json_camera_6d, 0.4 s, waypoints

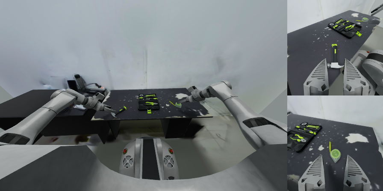R 405 66 841, -20 31 93, 94 -20 27, 98. L -303 133 765, 46 38 80, 72 37 -59, 73. Base. Camera 616, -2 -84 -55
{"right": {"position": [0.405, 0.066, 0.841], "rotation": [-0.271, -0.929, 0.251, 0.941, -0.201, 0.274], "gripper": 0.098}, "left": {"position": [-0.303, 0.133, 0.765], "rotation": [0.525, -0.845, 0.103, 0.715, 0.372, -0.592], "gripper": 0.073}, "base": [0.000, 0.000, 0.000]}

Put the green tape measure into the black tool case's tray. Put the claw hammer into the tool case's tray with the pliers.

{"right": {"position": [0.406, 0.068, 0.845], "rotation": [-0.271, -0.928, 0.258, 0.941, -0.198, 0.274], "gripper": 0.100}, "left": {"position": [-0.301, 0.138, 0.769], "rotation": [0.522, -0.846, 0.105, 0.715, 0.368, -0.594], "gripper": 0.072}, "base": [0.000, 0.000, 0.000]}
